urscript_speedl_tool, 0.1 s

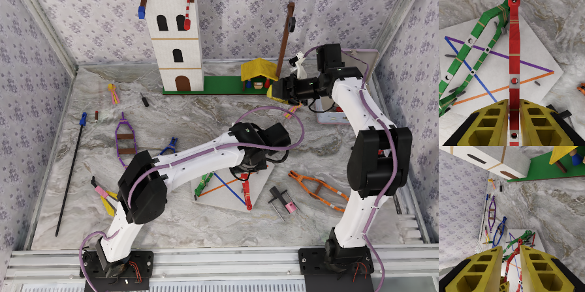R 141 753 589, -81 53 24, 58 78 23, 18. L 55 842 410, -3 94 33, 99 -1 12, 10. Camera 953, -2 87 49, 100 2 0

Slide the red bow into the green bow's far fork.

speedl(in_tool([0.000, 0.000, 0.000, 0.00, 0.00, 0.00]), a=5) # right
rq_move(206) # right
speedl(in_tool([-0.001, -0.001, 0.007, 0.05, -0.05, -0.05]), a=5) # left
rq_move(255) # left
